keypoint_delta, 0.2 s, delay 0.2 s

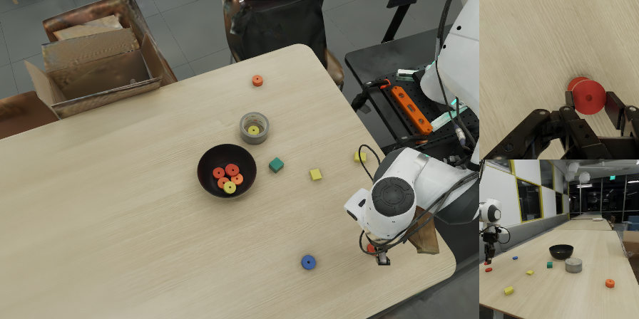R 353 899 211, 27 96 -2, -7 1 -100, 35. Camera 958, -1 89 46, 100 1 0

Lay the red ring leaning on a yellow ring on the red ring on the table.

R505520503492501463497500533
